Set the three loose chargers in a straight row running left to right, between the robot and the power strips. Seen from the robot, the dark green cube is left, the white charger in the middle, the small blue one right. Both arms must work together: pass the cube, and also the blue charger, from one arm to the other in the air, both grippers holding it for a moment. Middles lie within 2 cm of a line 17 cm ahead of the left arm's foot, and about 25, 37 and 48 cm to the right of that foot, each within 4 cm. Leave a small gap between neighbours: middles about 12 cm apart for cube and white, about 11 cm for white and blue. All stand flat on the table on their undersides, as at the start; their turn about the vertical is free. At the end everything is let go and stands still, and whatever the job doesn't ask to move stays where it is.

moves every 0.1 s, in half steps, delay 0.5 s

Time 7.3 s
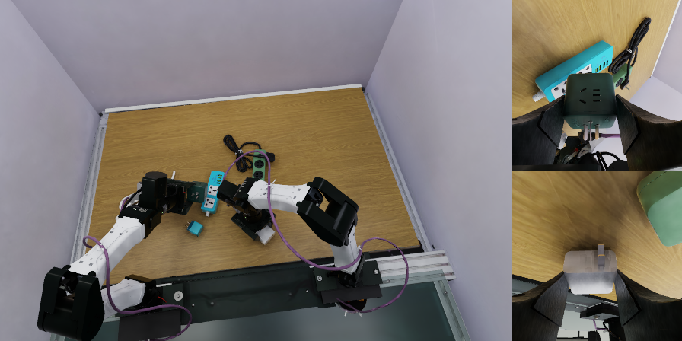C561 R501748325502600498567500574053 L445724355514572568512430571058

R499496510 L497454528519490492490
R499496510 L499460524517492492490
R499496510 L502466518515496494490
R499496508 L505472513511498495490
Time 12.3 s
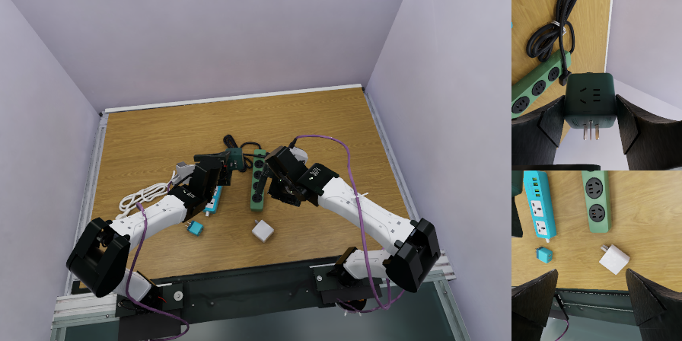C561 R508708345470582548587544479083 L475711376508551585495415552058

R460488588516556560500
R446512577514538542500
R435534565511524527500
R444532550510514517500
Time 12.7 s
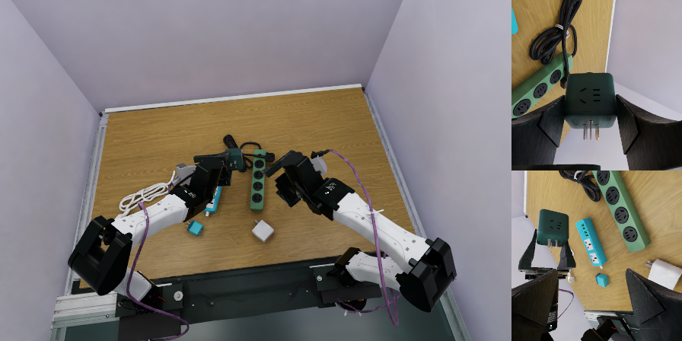C561 R509703354468565569547574452083 L474712376506552585494415553058

R458522540509510513500
R475506529509508511500
R484500520507506509500
R488502515506506505500
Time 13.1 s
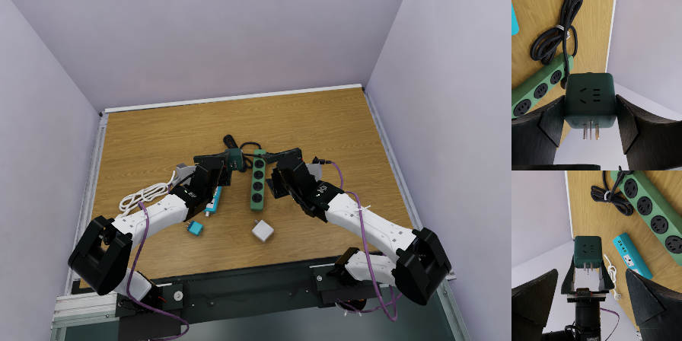C561 R505703364472555579515584447083 L474712376506553585494415553058

R491504511506504505500
R491506511504504502500
R491508511504504502500
R493510507
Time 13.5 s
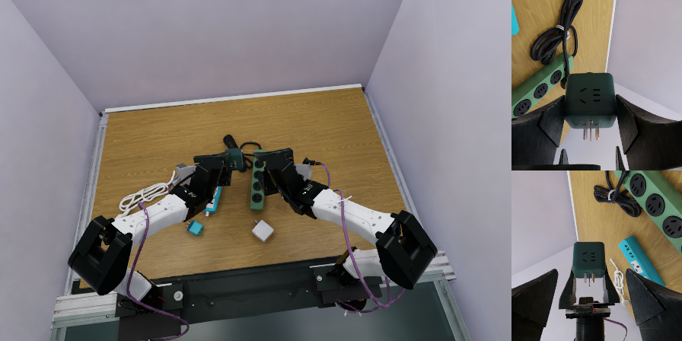C561 R500707369472552581510585448083 L474712376506553585494415553058

R495506506
hold
hold
R502504498
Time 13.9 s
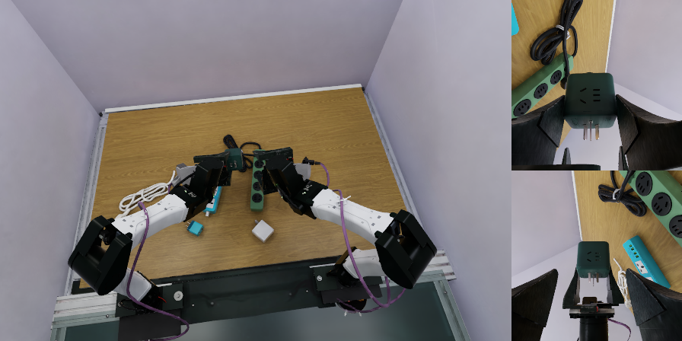C561 R499706369472551582508586450083 L474712376506553585494415553058

R502506498
R502506498
hold
hold
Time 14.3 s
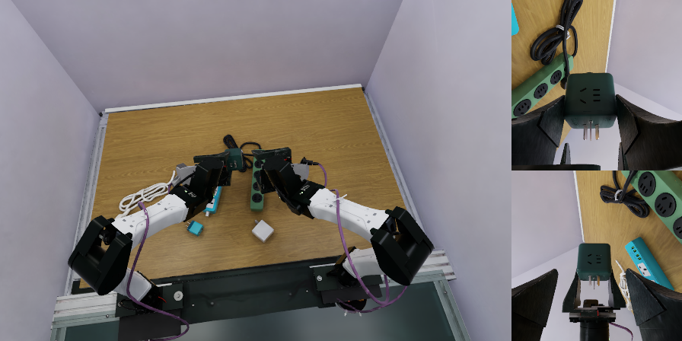C561 R498707370473549583507587451083 L474712376506553585494415553058

R485506504
R471512511
R448516521
R430504531
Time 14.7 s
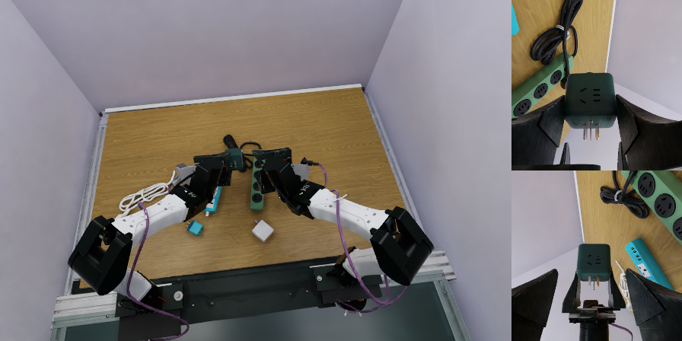C561 R498707370473549583507587451083 L474712376506553585494415553058

R424482538507500509500
R427470539509502511500
R446468532509502511500
R453466521509500511500 L504498498
R463466510507496511500 L508496499
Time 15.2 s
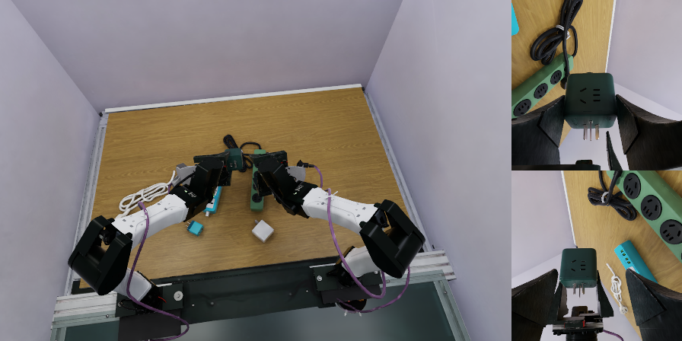C561 R495714370475554580511584447083 L474712376506553585494415553058

R469468507505494509500 L508494499
R479468508505496507500 L504494500
R481468508505498507500 L502494502
R483470508503498506500 L500494502
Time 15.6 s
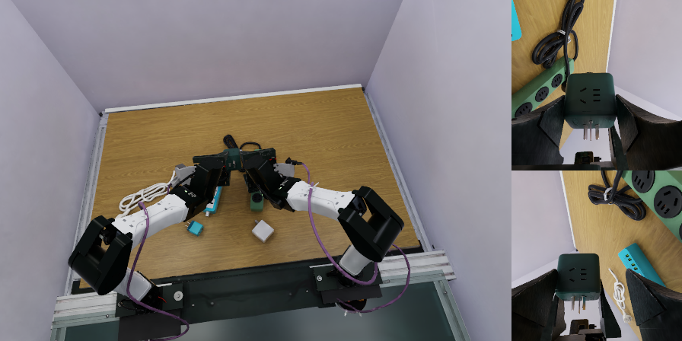C561 R488716375477553581510585448083 L473713376504553585494415553058

R483470508503498506500 L498494502
R485474506503498506460 L498496502
R492488501502498502460 L498496502
R496500498500498500460 L498498502
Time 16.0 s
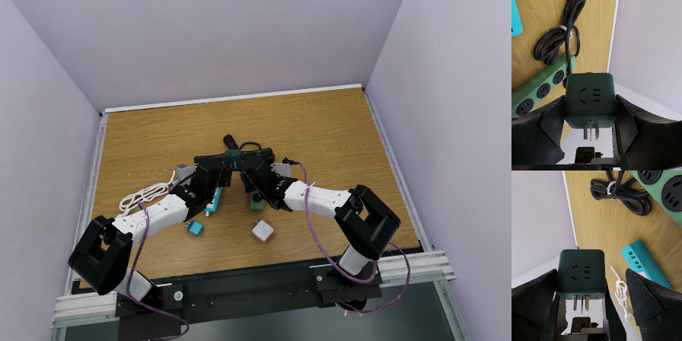C561 R486716375475552582509585448083 L474713376506554584494416554058

R496498500500498502460
R496498500500498502460
R496498498500498502460
R496498500
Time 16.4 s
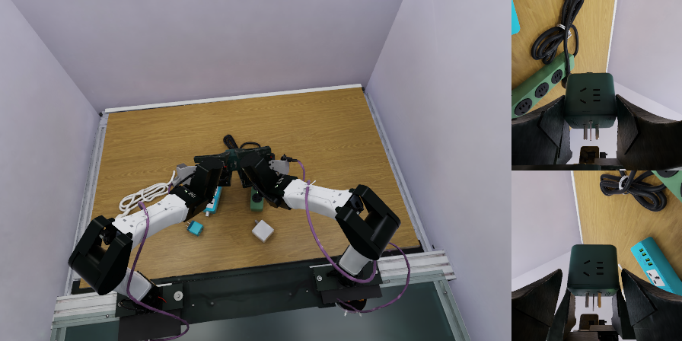C561 R484712377474550583507586450064 L475712376506553585494415553058

R496498500
R496498500
hold
hold
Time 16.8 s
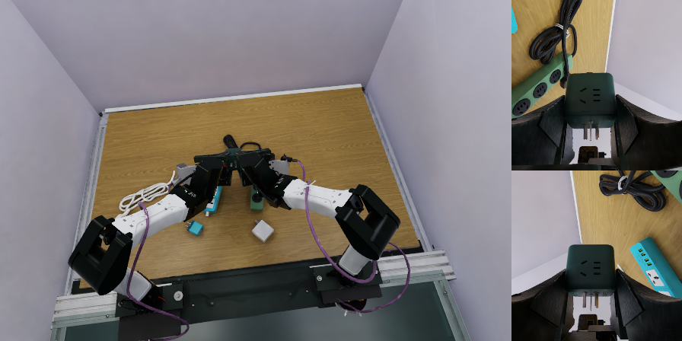C561 R484713377474550583507586450057 L475712376506552585494415553058

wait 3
L498502500500500500526
L498502500500500500526
L498502500500500500525
R504496502 L498502498
R506494505 L498504498
R506494505 L496504498
R506494505 L496504498
R513500491494500495490 L479502486496502502500
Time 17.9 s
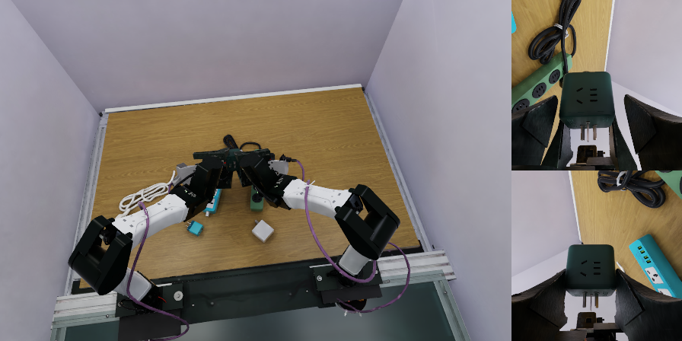C561 R483713376472551581508586449057 L475712376506552585493415552081

R518506478489494493490 L465502474492504503500
R516520443467482484490 L440510443473514507487
R510530409450472479490 L417526415455520511487
R498554367427458468490 L402544385432530519489
R495586337408450456490 L398562364413540523500
R488600310396444453490 L409586337393552527500
R487606300391442450490 L420590325380558527500
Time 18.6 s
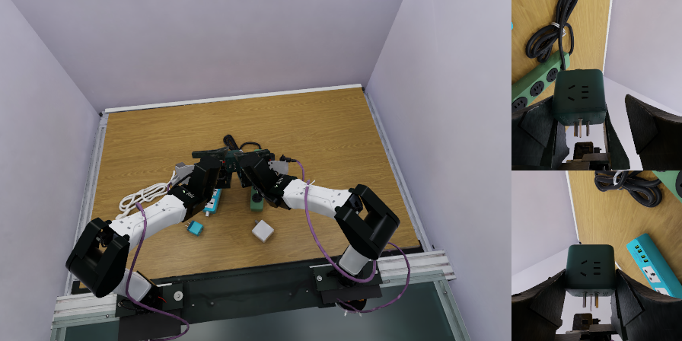C561 R483713375471552580509585448057 L473710375508552585494415553081

R499614301393444450490 L427590315379560523500
R511612306397446451490 L430594309379558521500
R520600335414456459490 L440594327396548517500
R523586364429464466490 L454580350412540513500
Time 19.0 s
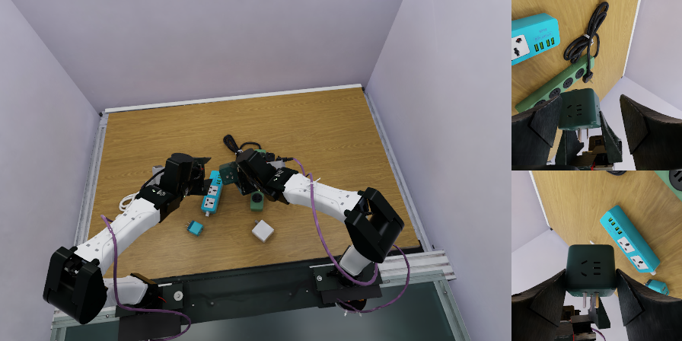C561 R479715362464573559526568431057 L458710364511571569504430571069

R527566402450476477490 L475556393441528506500
R527550433465486484490 L488544426460518502500
R527532453477492489490 L493528449474510499500
R526522461481494492490 L495524455478504500500
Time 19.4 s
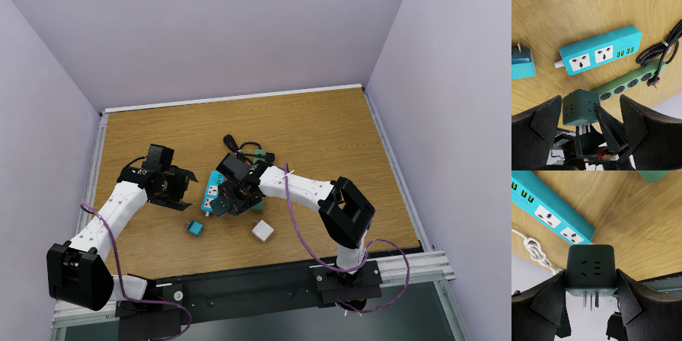C561 R473730340471595514554528420057 L445721346511596526528472592069

R528522463483494490490 L495522457478500500500
R530522463483494490490 L497522457478500500500
R532524461483494488490 L496522459478498500500
R534524461481496488490 L496522459478498500500
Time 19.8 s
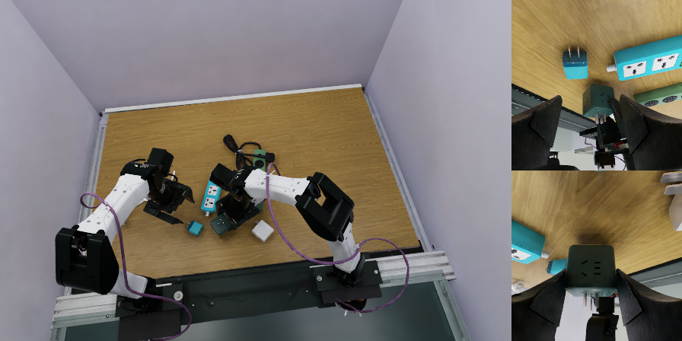C561 R472740330479598493563508423057 L441728335508600503542494591069

R534522461481496486490 L498518466480498500500
R532520465483496488490 L499512474486498499500
R525512474487496489490 L499504486492500499500
R518506482493498493490 L499500492
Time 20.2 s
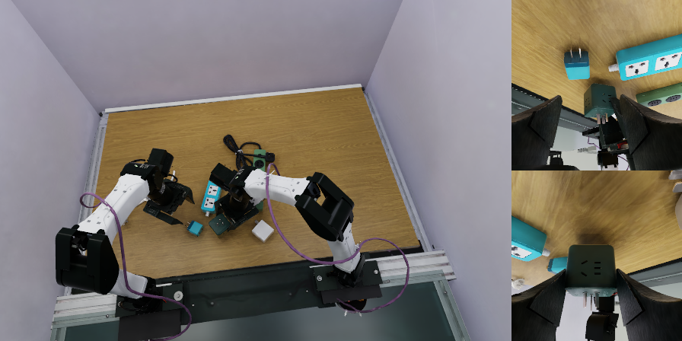C561 R471740330477597493564510424057 L441728334509600502543495590069

R509500491
R504498496
hold
L500498504
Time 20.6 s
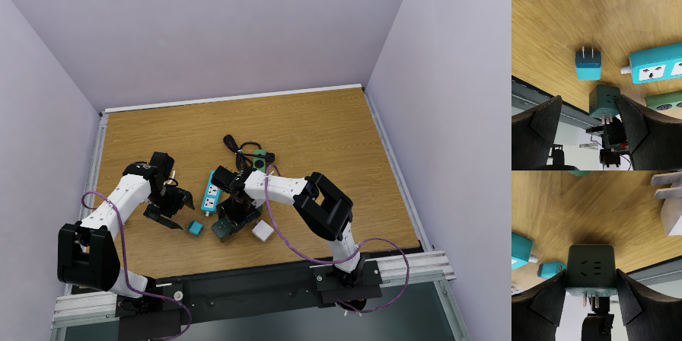C561 R474742327480597488565503424057 L440731331509599494543502590069

L500498504
R498496502 L500498504
L500498504
R498498502 L500498504
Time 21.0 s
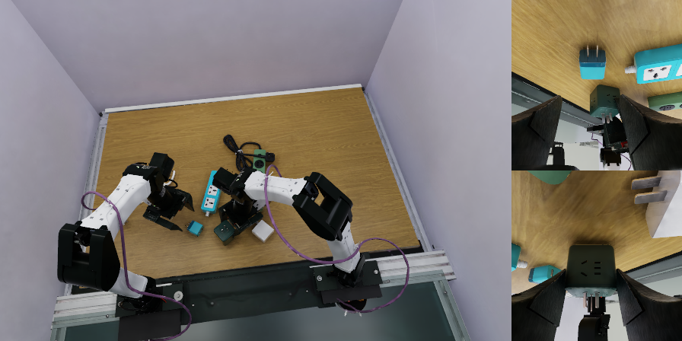C561 R476743325483597485566500425057 L440731330509599493543503590069

L500498504
R500498502
R500498502 L502498504
hold
L502498504
L502498504
hold
L502498504
hold
R500498500500500500527 L502518502
R498500500500500500527 L504536500502504500500
R498500500500500500525 L506562501
L505586494500506500500
R500478500 L505590492
R500458502 L504584496
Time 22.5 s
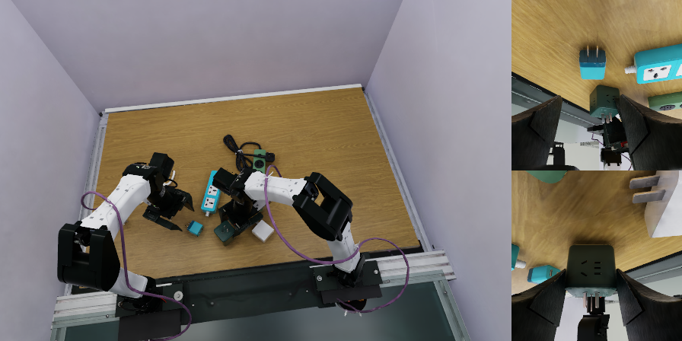C561 R476743325483597485566500425057 L440731330509599493543503590069

R510430517512506505500 L506562501
R517406532523512511500 L506546501504504500500
R539398565544524519500 L504528498
R565410587560536521500 L503520494
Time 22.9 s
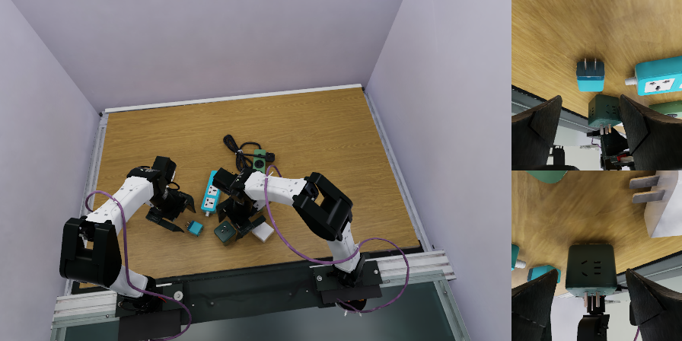C561 R476743325483597485566500425083 L440738330509599492543503590069

R594434615574550522500 L501516488
R594442641586558527500 L501514486
R588440656595562532500 L500514482
R583430666601562537500 L500514482
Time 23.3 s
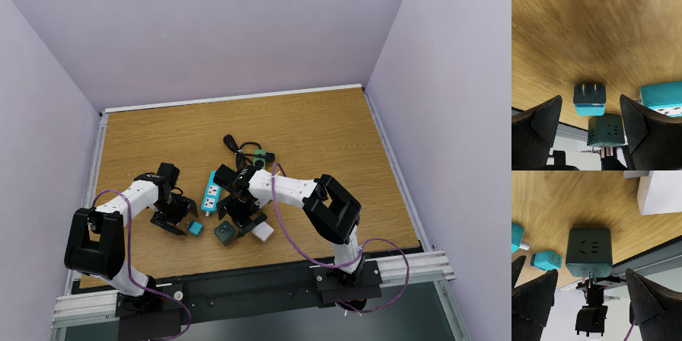C561 R477733325479597489565506424083 L441746331509599493544502590069

R573426663599560537500 L500512484
R568420656593556536500 L501508490
R546424632577546530500 L500504496
R533428608564536523500
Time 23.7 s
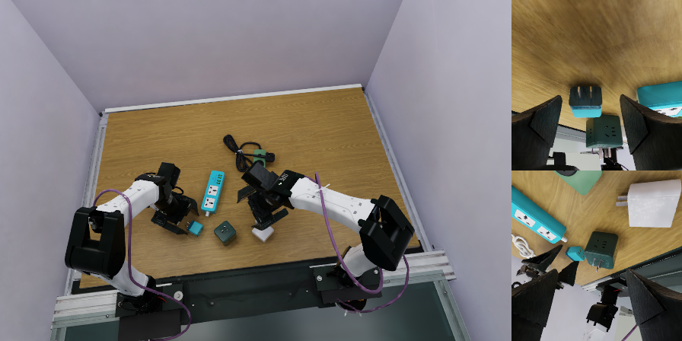C561 R493723335469592524548536420083 L441747331509599494544501590069

R516438578547524515500
R508450557533516510500
R505460543523512507500
R506470535518510504500
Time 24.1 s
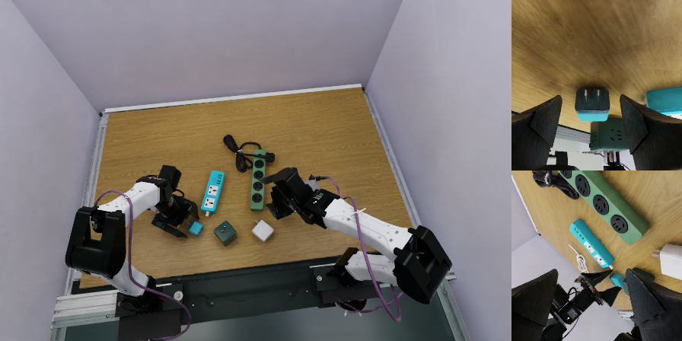C561 R506718352468570564521571433083 L441748329509599492545503589069

R507478531514508501500
R507482529512508501500
R505484525510506501500
R502490516506504501500
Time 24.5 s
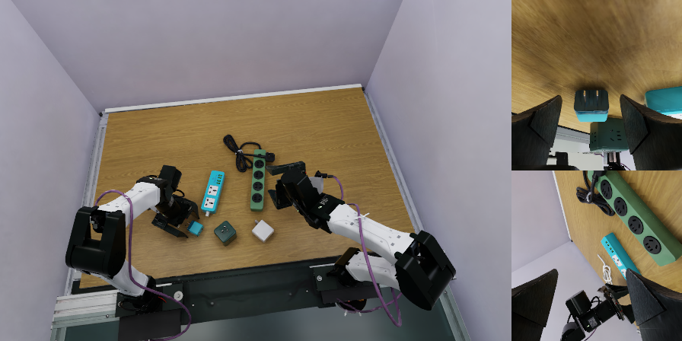C561 R509712359470556578510583445083 L441748330509599493545502589069

R499496508
R498502504
hold
hold
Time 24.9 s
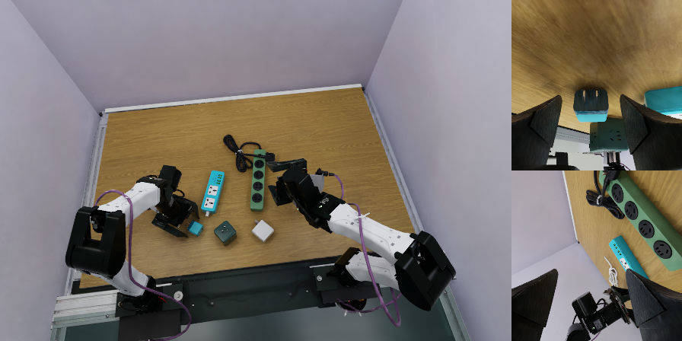C561 R510709362472551581507586449083 L441748330509599493545502589069

hold
hold
hold
hold
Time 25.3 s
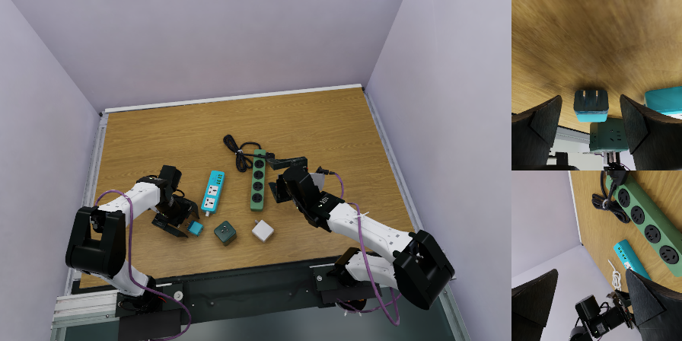C561 R510709364473550582507586450083 L441748330509599493545502589069

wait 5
L500500500500500500460
L500500500500500500460
L500500500500500500460
L500500500500500500462
L500500500500500500461
L500500500500500500461
